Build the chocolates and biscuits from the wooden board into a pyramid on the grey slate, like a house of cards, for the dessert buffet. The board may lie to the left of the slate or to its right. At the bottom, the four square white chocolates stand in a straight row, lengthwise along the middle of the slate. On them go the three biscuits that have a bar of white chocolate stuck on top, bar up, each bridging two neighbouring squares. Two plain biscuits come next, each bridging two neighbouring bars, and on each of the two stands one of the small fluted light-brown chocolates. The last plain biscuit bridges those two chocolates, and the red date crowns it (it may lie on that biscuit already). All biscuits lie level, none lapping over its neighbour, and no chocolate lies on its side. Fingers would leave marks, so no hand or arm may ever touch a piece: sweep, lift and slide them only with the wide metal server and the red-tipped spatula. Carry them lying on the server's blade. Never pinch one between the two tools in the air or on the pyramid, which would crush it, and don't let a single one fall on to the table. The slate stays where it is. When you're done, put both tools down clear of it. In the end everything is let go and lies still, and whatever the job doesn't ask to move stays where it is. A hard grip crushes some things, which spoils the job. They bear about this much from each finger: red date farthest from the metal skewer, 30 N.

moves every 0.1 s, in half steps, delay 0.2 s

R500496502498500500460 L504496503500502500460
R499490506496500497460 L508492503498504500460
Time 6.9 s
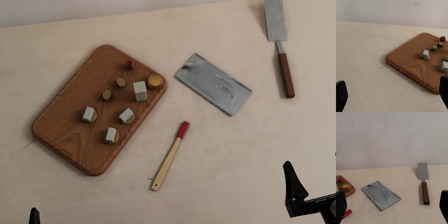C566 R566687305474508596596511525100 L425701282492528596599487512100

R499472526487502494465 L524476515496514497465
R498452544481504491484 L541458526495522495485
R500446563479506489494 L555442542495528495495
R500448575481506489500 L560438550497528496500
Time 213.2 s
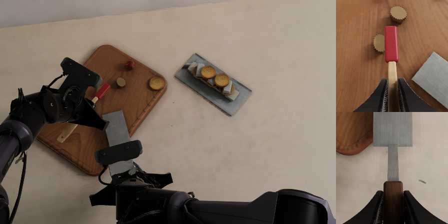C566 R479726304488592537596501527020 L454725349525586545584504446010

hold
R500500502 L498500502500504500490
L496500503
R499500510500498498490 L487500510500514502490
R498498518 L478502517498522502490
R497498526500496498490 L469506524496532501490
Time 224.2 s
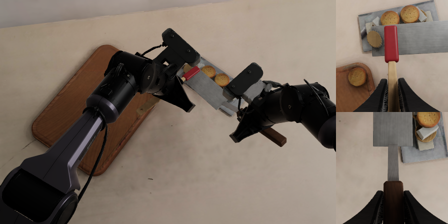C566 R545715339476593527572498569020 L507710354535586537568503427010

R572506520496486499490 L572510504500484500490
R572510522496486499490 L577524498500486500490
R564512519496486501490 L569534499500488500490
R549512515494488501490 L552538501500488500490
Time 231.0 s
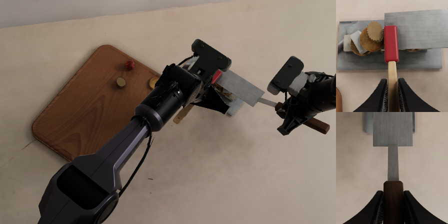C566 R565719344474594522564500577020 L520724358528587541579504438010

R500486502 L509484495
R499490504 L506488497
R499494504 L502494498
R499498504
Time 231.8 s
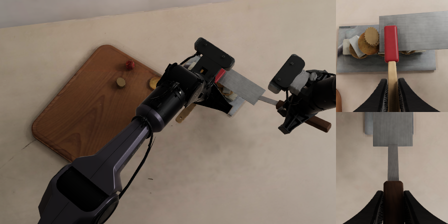C566 R565717344474594523564498577020 L522721357529586542578504438010

R500496498502502500490 L498492500
R500492498 L498482500
R495484495504502501490 L494464499
R491478493506500501490 L492446501
R470476486506502499490 L467442506500504500490
R448478479502506498490 L444444509500508500490
R429486474500508498490 L424464512498510500490
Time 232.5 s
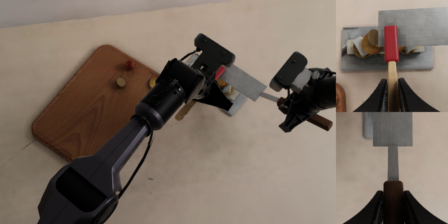C566 R564713344474593527565496576020 L521714356529586541577504437010

R422492478498512498490 L407486518498510502490
R430498481500512498490 L415500517498510502490
R430502483500512498490 L419504517498512502490
R426504482502512500490 L417502517500512500490
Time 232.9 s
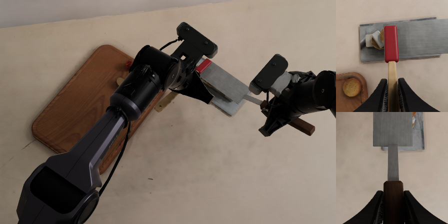C566 R551710340477593527568496573020 L508709358531587538573504432010

R429504485502512500490 L421502514500512500490
R425508484502512502490 L419508517500510500490
R421512483500512502490 L417516517500512500490
R423516488500512502490 L419520517500512500490
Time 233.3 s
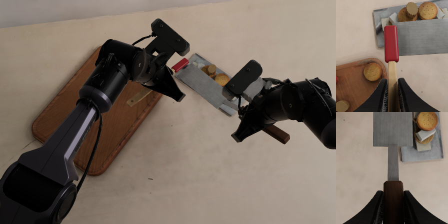C566 R539711336479594528572496569020 L495710360532588535568504427010

R421520489500512502490 L419524517500512500490
R419524489502512502490 L419528517500510498490
R417524489501512504490 L419530515500510498490
R417528489503512504490 L419532515500510500490
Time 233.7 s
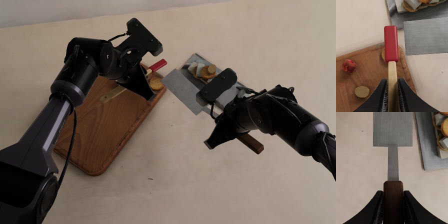C566 R527714333481594528576497564020 L481713362534589532563504422010

R415528489503512506490 L419532515500510500490
R413530486503512506490 L419536515500512500490
R438520494503508504490 L444532511498508500490
R441522492503508506490 L445538507496508499490
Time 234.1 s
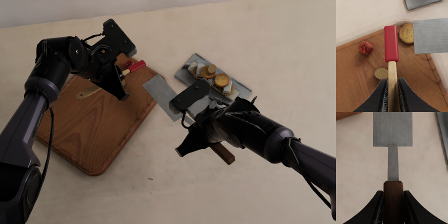C566 R514718329482594529581498559020 L468716365536588531558505419010

R441522492503508506490 L445542505494506499490
R437524492503510506490 L447542503494508499490
R441522492503508506490 L449538503494506499490
R460514497503504504490 L466528499494504499490
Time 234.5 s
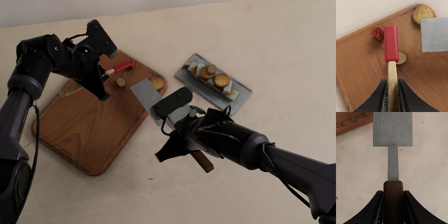C566 R505722327482593530584499554020 L460720366537588529554506416010

R468514498501502504490 L476528501
R472516498 L480528501496502499490
R474518499502500502490 L481528504
R478514497 L483524504
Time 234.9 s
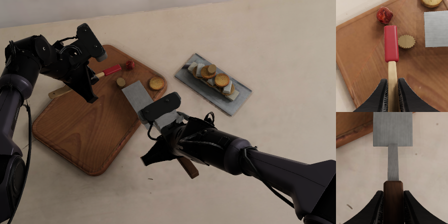C566 R500724327481593531586500551020 L455724366536589527552505415010

R484514500 L492522503
R488514502 L498522502
R490518503 L502524500
R490514501 L502524500
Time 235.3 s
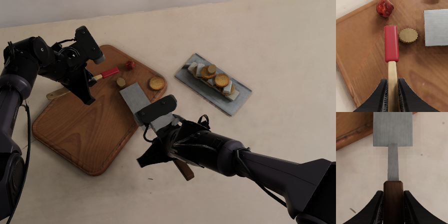C566 R498726326482593532587500550020 L454726366536589527551505414010

R492516499 L502528498
R494518497 L502528498
R494516497 L502526498
R497514496 L502522498
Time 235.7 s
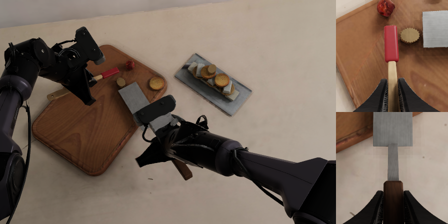C566 R498727327481593532587500550020 L454727367536589527552505415010

R499514496 L502518498
R499512496 L502516498
R499512496 L502516498
R499510496 L500514498
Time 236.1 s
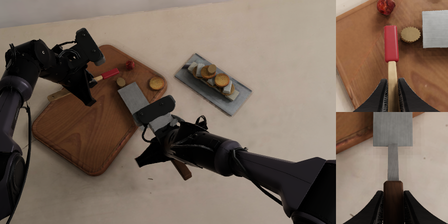C566 R497727327481593532587501550020 L454728367536589527552505415010

R498506498 L500510498
L500504500
hold
hold
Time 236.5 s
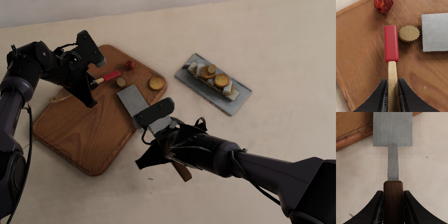C566 R497729326481593532586500551020 L454730366537589526552503415010

hold
R498502500 L498502502
R498502502 L498504502
R496504503 L498510502
R496506503 L496514501
R495506505 L496518501
R493506505 L496520499
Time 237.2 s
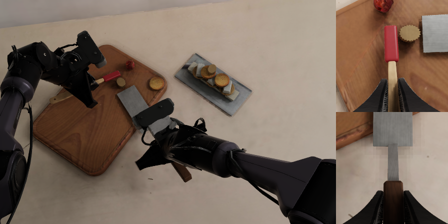C566 R497730326481593532586500551020 L454731367537589526552503415010

R496506503 L498516500
R498504502 L498512500
L498506500
L498504500
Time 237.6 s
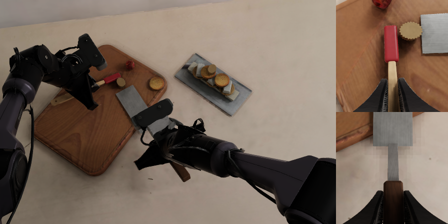C566 R496731327480592532586500551020 L454734367537589526552503415010

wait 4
L502494498502502500490
L504486499
L505488495
L506488489
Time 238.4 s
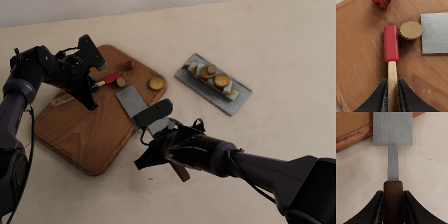C566 R496731327480592533586500551020 L454734367537589526552504415010

L506488487502502500490
L510488487
L512490487
L514490486502504498490
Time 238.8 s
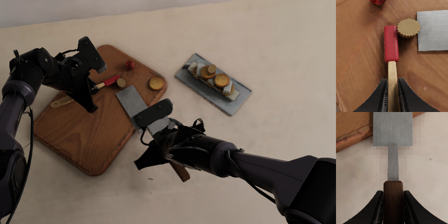C566 R496731327480592533586500551020 L454734365537589526552503415010

L516490486
L516488486
L516488486502504500490
L516488486
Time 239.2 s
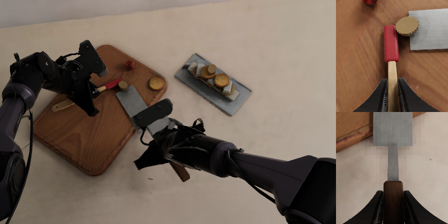C566 R496731327480592533586500551020 L456734362538589526551503414010

L513488490
L511488493
L506488501
R502498500 L501488506
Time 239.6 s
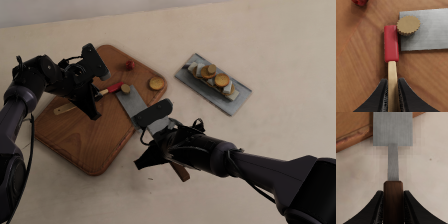C566 R496731327480592533586500551020 L457734361538589525551503414010

R502494500 L499480510
R502488500 L496472514
R500484500 L497468510
R500480500 L498470502
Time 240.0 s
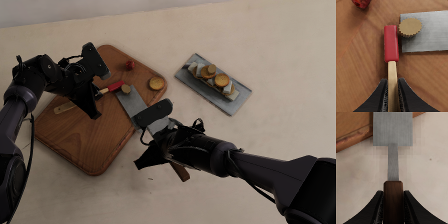C566 R496731327480592533586500551020 L457733362538589527551504414010

R500482500 L498478500
R500484500 L498482500
R498484500 L498484502
R498486500 L498486502
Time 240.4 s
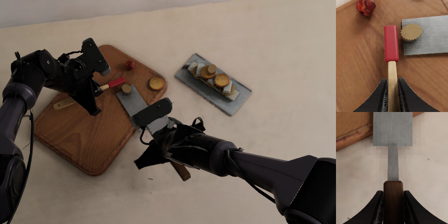C566 R497730327482593532586499552020 L457731362539588526550504413010

R496486499 L498486502
R496488501 L498484502
R496492503 L498486502
R496496503 L498490502
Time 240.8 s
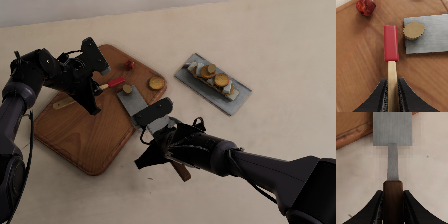C566 R497729326482593532586500551020 L457730362538589526550504413010

R496498501 L498494502
R496498501
R496498501
hold
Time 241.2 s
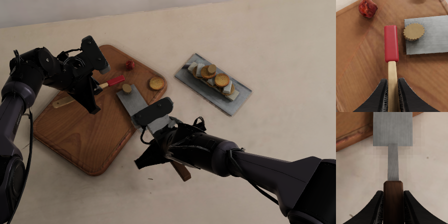C566 R497728327481593532586500551020 L457729363538589526550504413010

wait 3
R504484503 L502476498
R508468501 L508454497
R526442503500498500490 L527418494500496500490
R547426508498496498490 L543394492500494498490
R569438513499494496490 L564408486500492498490
R581456513499492496490 L579432482498492498490
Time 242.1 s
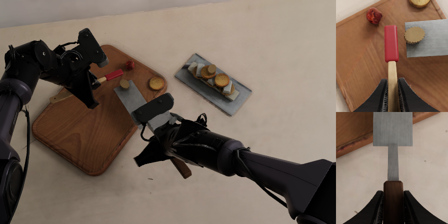C566 R498720327479592533585501553020 L458717363537588528552505415010

R583474511497490496490 L583454481498490498490
R592494508497488494490 L587478483498490498490
R594506508495488493490 L589492484498488498490
R596512509497488496490 L593500486501488496490
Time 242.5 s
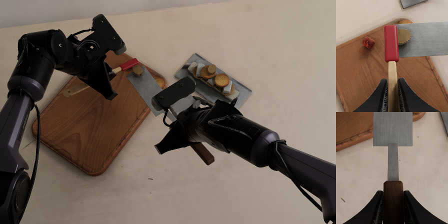C566 R508712330477592533583501556020 L469708361537588529556504417010

R568512507496490497490 L569500495503490496490
R565510509498490498490 L571500497504490497490
R571508511498490498490 L577502496504490499490
R585508513500488498490 L590504494504488499490
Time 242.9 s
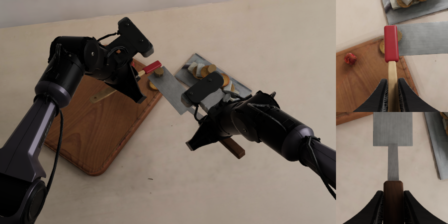C566 R523712333476593530579500562020 L483707358536588531561502421010

R563508508498490498490 L573508496502492498490
R563510508498490498490 L573512494500490498490
R571510510498490500490 L577514494500490498490
R586510509496488499490 L590512494503488496490
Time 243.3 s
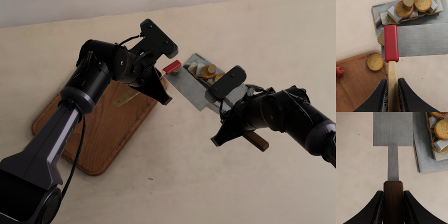C566 R534712336475592529575499566020 L494706356535587534566503425010

R564510503494490499490 L574512492502492498490
R561510500494488499490 L574512492502490498490
R568510501494488499490 L579512494502490498490
R580510505494486499490 L590512492500488498490
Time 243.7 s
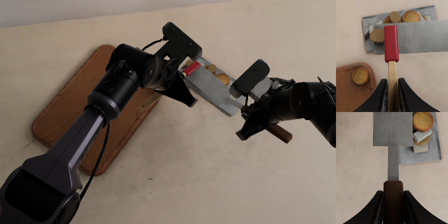C566 R545712339473592529571499570020 L506706355533587537570503429010

R560510502494490499490 L572514487500492500490
R554516503494490499490 L569530485498492500490
R554522505494490501490 L568544489500492500490
R554526505494490501490 L566550491500492500490
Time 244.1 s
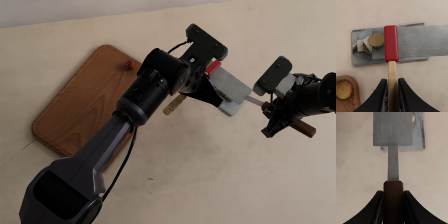C566 R557712341473592527567498574020 L518706354533586540575503433010

R534528501494494501490 L548558490
R515526496494496503490 L527558494
R503526494494498503490 L516554500
R501524494496500503490 L512550502
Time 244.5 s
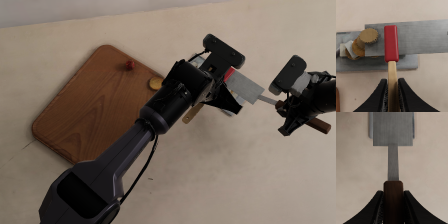C566 R564715343472592526564498577020 L526713352531586541577503436010

R501524494 L512546500
R503522492494502501490 L510536497
R505524491494502501490 L508532499
R505528491494502501490 L506530501
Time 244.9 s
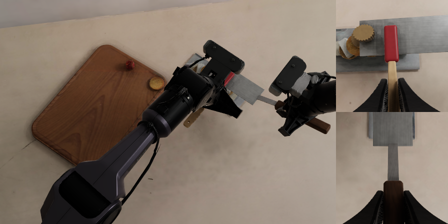C566 R564716343471592526563497578020 L526717353531586541577503437010

R507530493494502501490 L504532503
R505528493494502503490 L502528502
R507526491494502503490 L499530504
R507526491494502503490 L499530504
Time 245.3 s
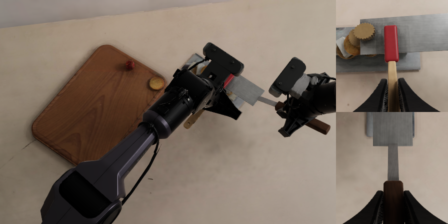C566 R565718344472592526563497578020 L526720353531586541577503437010

R505524491494502501490 L501526504
R501520490494502501490 L502522502
R501518490494502501490 L502520502
R500516488494500503490 L502520502
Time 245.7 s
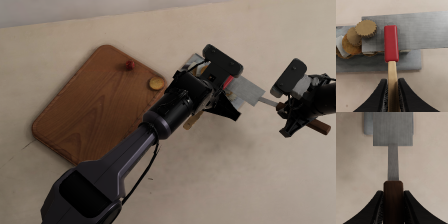C566 R565720344472592526563497577020 L526721353531586541577503437010

R500516488492500503490 L502518502
R500516488492500501490 L502518500
R500514488494502501490 L502516500
R499508490 L502510500
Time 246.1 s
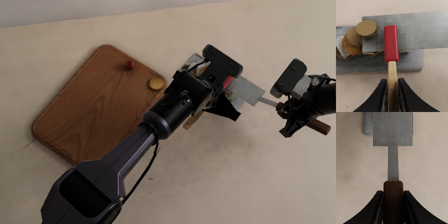C566 R565721344471592526563498578020 L526722353531586542577503436010

R499504494 L502504500
hold
hold
hold
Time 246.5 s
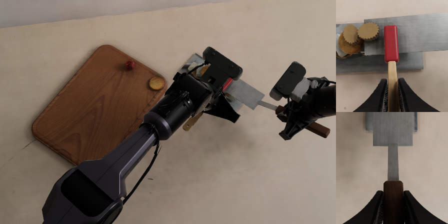C566 R565722343471593524563499578020 L526724353531586541577503436010

R500502500 L500502500
L500506502
R502504500 L500512502
R502506498 L499518504
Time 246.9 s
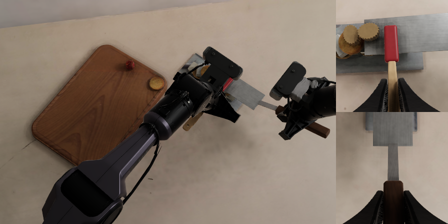C566 R565722343471593524563499577020 L526724354531586541577503436010

R502506498 L500520502
R500506500 L498518502
R500504502 L498512502
L498506502
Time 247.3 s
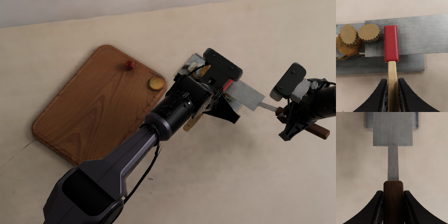C566 R565723342471593523564501577020 L526726354531586541577503436010

R501500504 L498504500
R501500504
R501500504
R501500504
